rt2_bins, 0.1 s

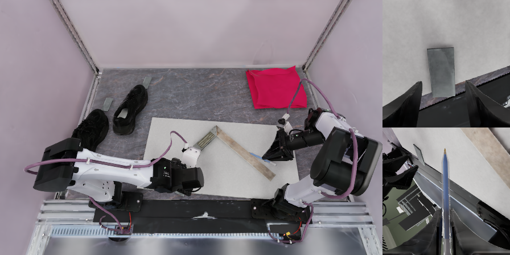R 167 -253 115, -2 77 -64, -22 -63 -75, 9. L 74 49 59, 45 -21 -87, -37 -93 3, 53. Camera -139 -13 851, 49 5 -87, 6 -100 -3

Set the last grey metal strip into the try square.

0 128 128 128 128 128 128 255 128 128 128 128 128 128 88
